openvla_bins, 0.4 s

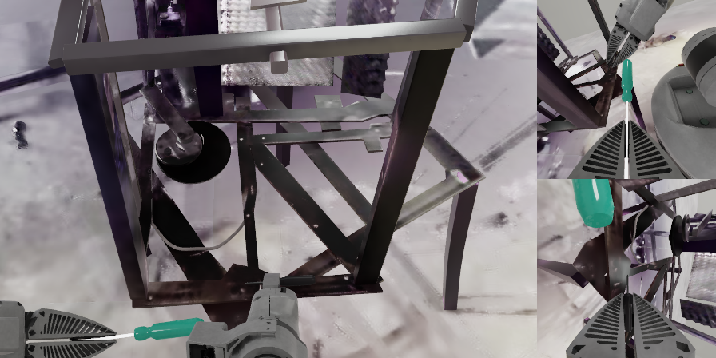R 7 153 921, 4 -25 97, -3 -97 -25, 12. L -225 220 878, 77 12 63, 10 95 -31, 4. Camera 1448, 0 -56 -83

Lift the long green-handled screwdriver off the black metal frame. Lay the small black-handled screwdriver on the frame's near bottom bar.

129 131 137 128 128 128 0 128 128 128 128 128 128 0
